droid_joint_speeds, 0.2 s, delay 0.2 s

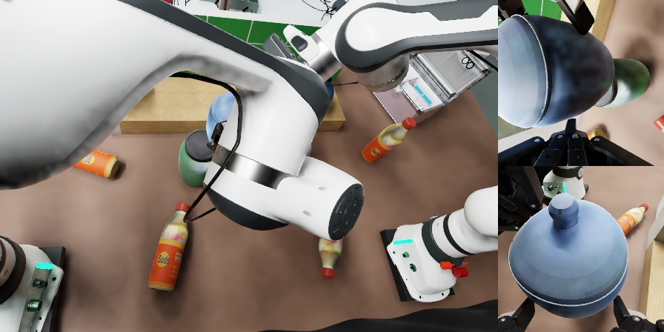R joints -5 6 61 -127 49 142 -94, 267 31 275, -26 60 -76, 92 40 1, 90. L joints -47 -5 -41 -130 41 103 -39, 193 115 291, 65 30 -70, -64 -28 -72, 0. Camera -121 199 815, 44 -25 -86, -10 -97 23

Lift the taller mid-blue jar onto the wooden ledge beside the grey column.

[0.43, 0.43, -0.35, 0.36, -0.54, 0.26, 0.52, 0.00, 0.07, -0.43, 0.30, -0.50, 0.13, 0.54, 0.36, 1.00]
